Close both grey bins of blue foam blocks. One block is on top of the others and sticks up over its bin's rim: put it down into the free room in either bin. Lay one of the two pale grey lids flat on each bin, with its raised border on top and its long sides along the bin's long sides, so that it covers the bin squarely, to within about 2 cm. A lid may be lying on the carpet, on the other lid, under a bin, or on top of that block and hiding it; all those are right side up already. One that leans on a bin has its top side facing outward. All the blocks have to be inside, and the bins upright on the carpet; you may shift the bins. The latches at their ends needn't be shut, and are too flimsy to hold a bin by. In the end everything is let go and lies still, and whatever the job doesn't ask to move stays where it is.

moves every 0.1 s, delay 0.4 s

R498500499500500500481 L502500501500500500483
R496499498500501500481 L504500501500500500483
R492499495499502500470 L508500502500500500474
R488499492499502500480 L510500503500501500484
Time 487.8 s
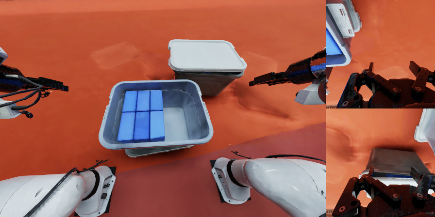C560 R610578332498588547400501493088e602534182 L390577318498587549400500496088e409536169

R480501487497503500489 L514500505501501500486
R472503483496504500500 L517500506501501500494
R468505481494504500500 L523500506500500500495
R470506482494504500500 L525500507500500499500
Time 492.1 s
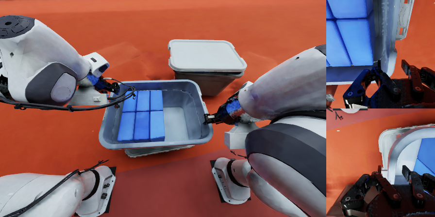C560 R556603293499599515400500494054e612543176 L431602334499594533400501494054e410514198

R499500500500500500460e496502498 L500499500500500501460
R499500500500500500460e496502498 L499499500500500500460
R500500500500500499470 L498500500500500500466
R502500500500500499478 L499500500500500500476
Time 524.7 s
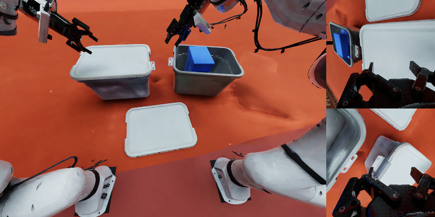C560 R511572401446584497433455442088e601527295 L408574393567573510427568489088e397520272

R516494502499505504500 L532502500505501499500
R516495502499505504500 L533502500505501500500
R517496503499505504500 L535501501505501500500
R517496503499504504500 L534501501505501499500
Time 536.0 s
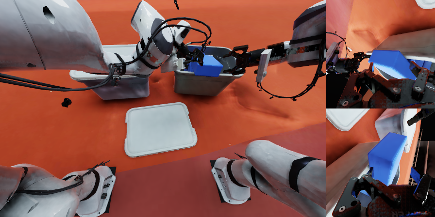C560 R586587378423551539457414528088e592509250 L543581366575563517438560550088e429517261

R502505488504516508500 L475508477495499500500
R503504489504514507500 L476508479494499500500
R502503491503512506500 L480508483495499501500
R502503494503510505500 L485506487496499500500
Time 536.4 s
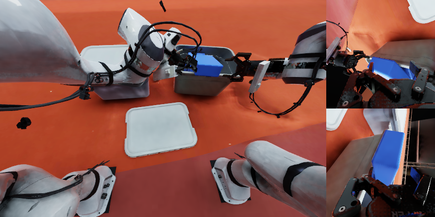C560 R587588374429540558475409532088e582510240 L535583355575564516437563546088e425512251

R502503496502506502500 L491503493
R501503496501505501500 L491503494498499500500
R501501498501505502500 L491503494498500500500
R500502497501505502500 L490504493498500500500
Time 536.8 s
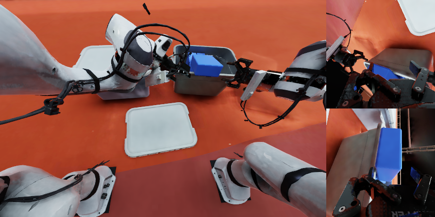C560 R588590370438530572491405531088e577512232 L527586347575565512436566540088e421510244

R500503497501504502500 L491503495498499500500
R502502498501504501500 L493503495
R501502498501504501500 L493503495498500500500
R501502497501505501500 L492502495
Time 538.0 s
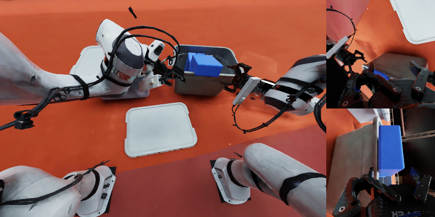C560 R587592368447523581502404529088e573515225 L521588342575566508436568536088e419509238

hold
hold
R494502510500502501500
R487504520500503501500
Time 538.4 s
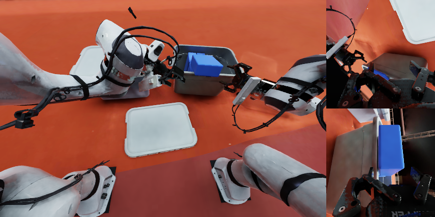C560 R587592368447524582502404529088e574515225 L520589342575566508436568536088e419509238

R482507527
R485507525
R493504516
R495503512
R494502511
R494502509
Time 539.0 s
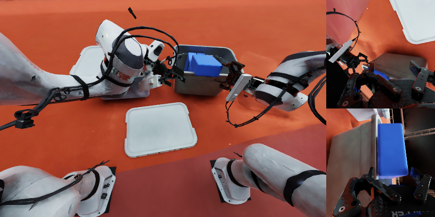C560 R582593375449523583503404529088e576513230 L520589342575566508436568536088e419509238

R498502504500501500460
R501500499500501500460
R499500499500500500460
R499500499500500500460
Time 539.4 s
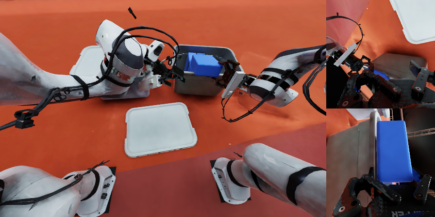C560 R579595380449523583503404529088e579511235 L520589342575566508436568536088e419509238

R499501499500500500460
R499501499500500500460
R499501499500500500460
hold
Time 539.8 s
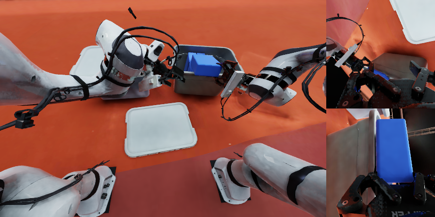C560 R580595381450523583503404528068e580511236 L520589342575566508436568536088e419509238

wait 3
R499495499
R499489499
R500482499
R502477502
R503484503
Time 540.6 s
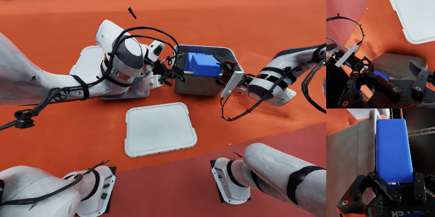C560 R580595381450523583503404528068e579511236 L520589342575566508436568536088e419509238

R503492503
R504496502
R503495503
R503495503
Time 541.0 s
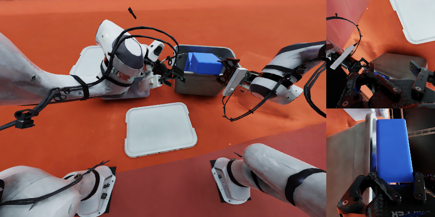C560 R579590380449524583503404529068e577512232 L520589342575566508436568536088e419509238

R502495503
R502497502
hold
hold
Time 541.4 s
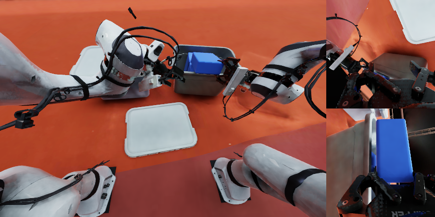C560 R579589380450524583503404529068e577512232 L520589342575566508436568536088e419509238

hold
hold
hold
hold
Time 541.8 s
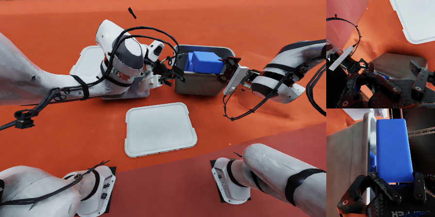C560 R579589380450523583503404529068e577512232 L520589342575566508436568536088e419509238

R499489501498502500490
R498478501496504500490
R498459502494506499490
R498452502493507499490
R504451506493509501490
R508456509493510503490
R510468510492512506490
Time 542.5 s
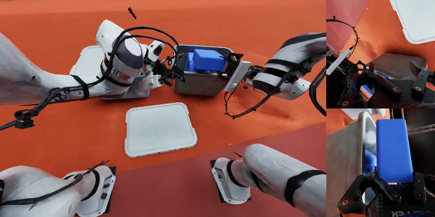C560 R579582381453526584504405532068e575513228 L520589342575566508436568536088e419509238

R509475509491514508490
R508485510491515508490
R509487513492515508490
R513492516492515509490
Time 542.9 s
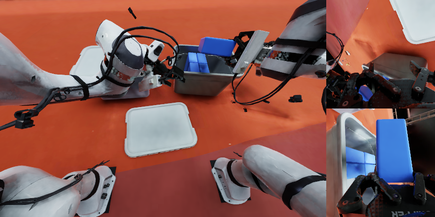C560 R581563384463533587512409540068e572516221 L520589342575566508436568536088e419509238

R515495517492515509490e503495518
R514499517492514508490e502495519
R513501517493514508490
R514505517493515509490
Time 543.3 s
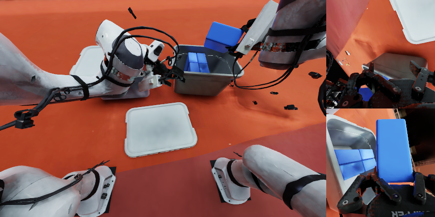C560 R585556388477540589533417546068e572516223 L520589342575566508436568536088e419509238

R514508517493515509490
R512510518493515509490
R513511517493515510490
R513513517493515510490
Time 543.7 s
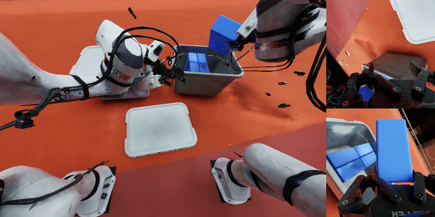C560 R591556395489548587553428546068e572514231 L520589342575566508436568536088e419509238

R512514516493514509490
R512515516493514509490
R512517515493515510490
R512518514493515510490
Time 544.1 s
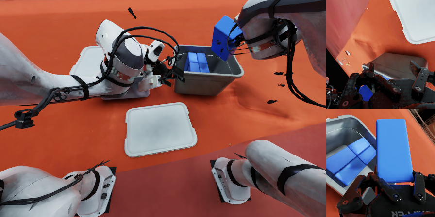C560 R596560402500556583572442539068e568515240 L520589342575566508436568536088e419509238

R512520514494514510490
R511521514494514511490
R512522513494514511490
R512523513493513511490
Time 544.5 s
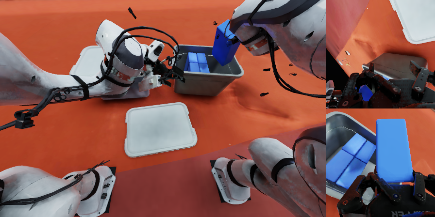C560 R601567408507565576586458528068e564518249 L520589342575566508436568536088e419509238

R512524512494513511490
R512527511494513512490
R512529510494512512490
R510532510495510511490
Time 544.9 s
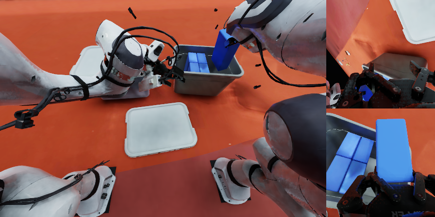C560 R606575413510573568596475512068e562520260 L520589342575566508436568536088e419509238

R510533509497508510490
R506535505498504505490
R502536503
R499536502
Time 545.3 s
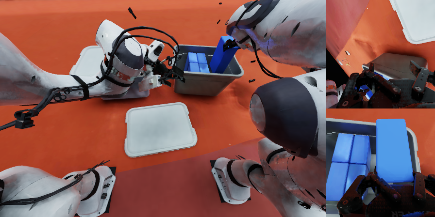C560 R611586417507580560600493497068e563523269 L520589342575566508436568536088e419509238

R501538501
R502536500
R502533501
R501522501
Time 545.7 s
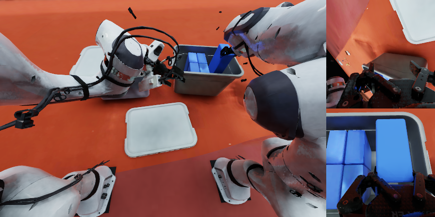C560 R612600418505582557600500492068e565525276 L520589342575566508436568536088e419509238

R501519501
R501517500
R502520500
R502517500
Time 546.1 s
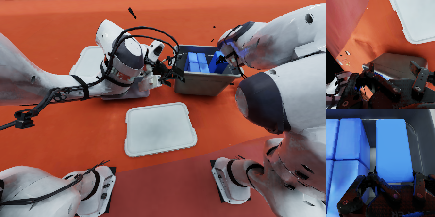C560 R612613418505582557600499492068e564528280 L520589342575566508436568536088e419509238

R500510501
R501508501
R502509500
R502511500
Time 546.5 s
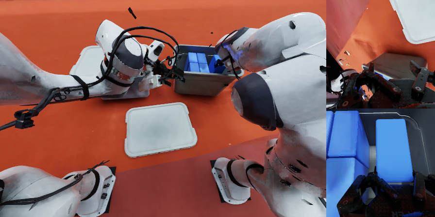C560 R613619418505582557600499492068e564530283 L520589342575566508436568536088e419509238

R501511500
R501511500
R502509500
R502506500
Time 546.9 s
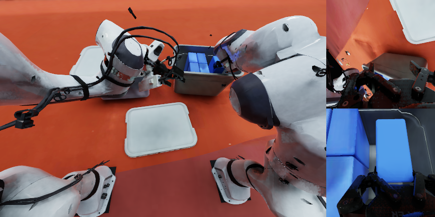C560 R612622419505582557600500492068e563531284 L520589342575566508436568536088e419509238

R501503500
R501503500
R501504500
R501503500
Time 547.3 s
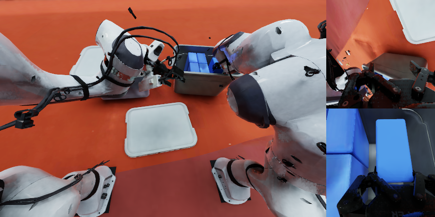C560 R612624419505582557600499492068e563532285 L520589342575566508436568536088e419509238

hold
hold
hold
hold
hold
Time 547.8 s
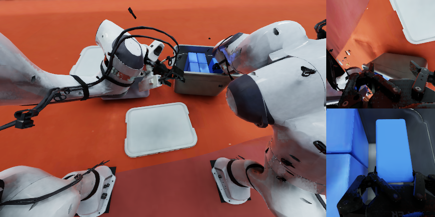C560 R613625419505582557600499492068e563532285 L520589342575566508436568536088e419509238

hold
L494503496499501500500
L488507492498502500500
L484509490498503500500
L485508490
L486509490499502500500
L485510489498503500500
R500500500500501501514 L484510491498503500500
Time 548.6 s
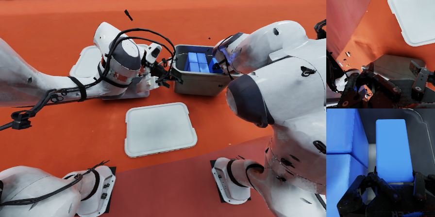C560 R613625419505582557600499492068e563532285 L517591340575566506436568536088e418508237

R500500500500501501510 L484510492499503499500
R500494498500500500520 L485510490499503500500
R500488497500500500513 L485510489
R499476493500500500507 L487508492499502500500
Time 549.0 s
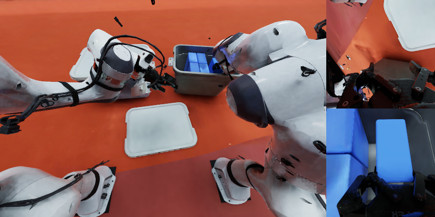C560 R613625419505582557600500491068e563532285 L511595335575566502438569536088e416508234

R499468490 L488508492
R498465489 L490506494499502499500
R498467489 L490507494
R499468489 L491507494499501500500
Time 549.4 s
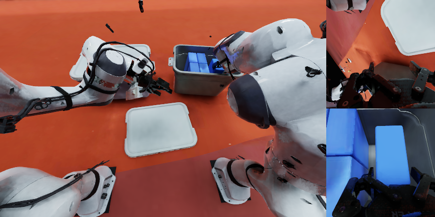C560 R613621419506582558600499491088e563531283 L505599332575566499439570537088e415508232

R498467489 L490507494499501500500
R498480492 L494503496
R495489484498494500500 L491505495499501500500
R493492474497488500500 L488509492498502500500
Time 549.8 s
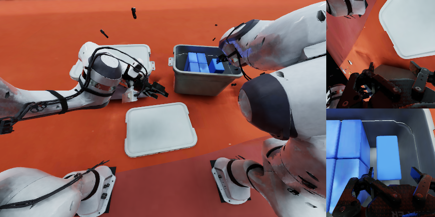C560 R613607415506581558600499491088e563526276 L501602329575566497440570538088e414508231

R489492465497484501500 L484513489496502501500
R490497463497483500500 L483511491496502501500
R491505463497483499500 L486510491496502501500
R489505464497484499500 L485511490495501501500
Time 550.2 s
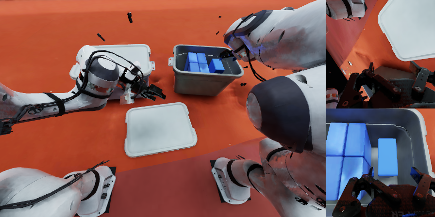C560 R611599411503582557600498497088e564523269 L498605327575566495440571537088e413508230

R491505464497484499500 L484512490495501501500
R493506464497485498500 L485511491495501501500
R491506464497486498500 L486511491495501501500
R489507464497486498500 L485512491495501502500
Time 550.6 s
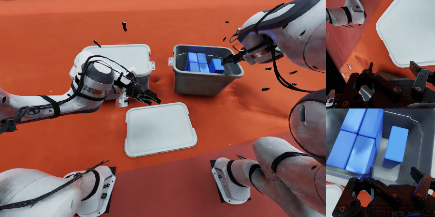C560 R608598396490585552597498522088e569516257 L491610323574566489440573534088e413508230

R490507465497486498500 L485513491495501502500
R491508465497487498500 L485512491495501502500
R490509465496488498500 L486513490495501501500
R489510465496489497500 L486513490495501501500
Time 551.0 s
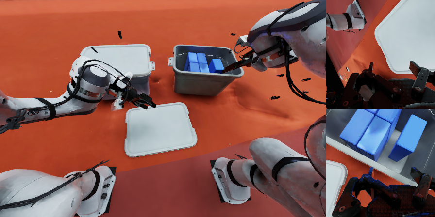C560 R604600382482587545590496544088e567516248 L485615318573566484440574530088e412508231

R489510466496489497500 L486513491495501501500
R489510466497490497500 L485512492495501502500
R489511466497490497500 L485512491496500502500
R489511466496491497500 L486513490496500501500
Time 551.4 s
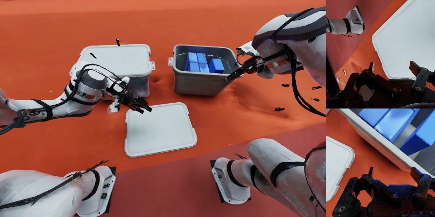C560 R600604368477590537579496561088e563517240 L480620314572566479438575525088e412508232

R487512467496492497500 L486513489495500501500
R488512468496492497500 L486512490495500501500
R487513468496492497500 L486512492496500502500
R487513468496493497500 L486513490496500501500
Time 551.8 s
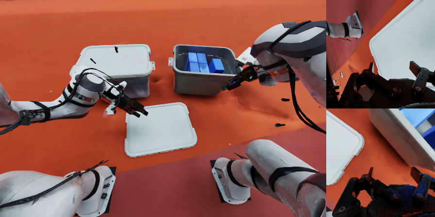C560 R596608355476592529569495573088e559521232 L474625310570566474437575520088e411508234

R486514469496494497500 L486513490496500501500
R486515469496495497500 L486513490496499501500
R485516471496495497500 L486513490496499502500
R486516471496496496500 L486513489496499502500
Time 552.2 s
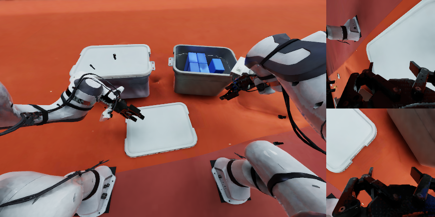C560 R591613342477595521559497581088e555525223 L469630306570565471436575515088e411508235

R485518471496496496500 L486513490496499501500
R485518472496497496500 L486513491496499501500
R484519473495498497500 L486513490496500501500
R485519474495498497500 L486512490496499501500
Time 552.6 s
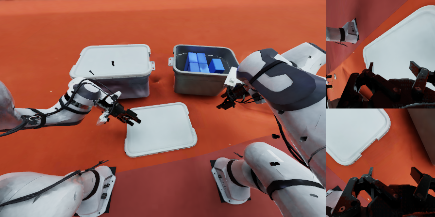C560 R585619330479597514552499586088e553531213 L463635301569565468434575509088e411508237

R485520475495499497500 L486512489496499501500
R484521476496499497500 L486513489496499501500
R484523477495500497500 L486513489496499501500
R485524478495501498500 L486512490496498501500
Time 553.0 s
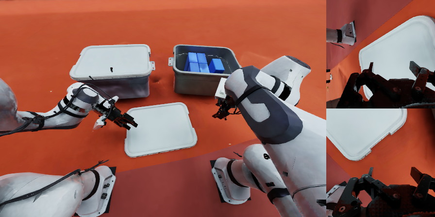C560 R579626319484599506547502588088e553537203 L458640297569564466433574504088e410508240

R486525479495501498500 L485511489497498501500
R486526480495501498500 L485511489497498501500
R486529483494502497500e499500500 L485512488497498501500
R488530485494503498500e496498507 L485512488497498501500
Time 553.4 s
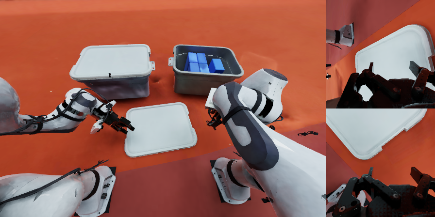C560 R572635309488599499546506589088e555541196 L452645292569562464432573497088e409509242

R494519493497502499500 L491507493
R496516496498504500500 L492505494499499501500
R495518495498506500500 L491504494
R495523493498506499500 L489505492499499501500
